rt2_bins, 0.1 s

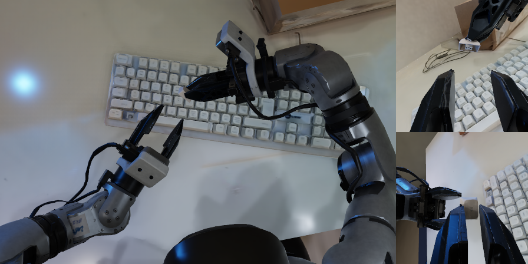R 306 -2 124, 3 95 -31, 69 -24 -68, 13. L 275 42 104, 74 -67 -3, -64 -69 -34, 34. Camera 107 27 953, 16 -3 -99, -18 -98 0

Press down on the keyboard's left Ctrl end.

0 134 127 128 119 122 131 255 129 131 125 123 137 129 166
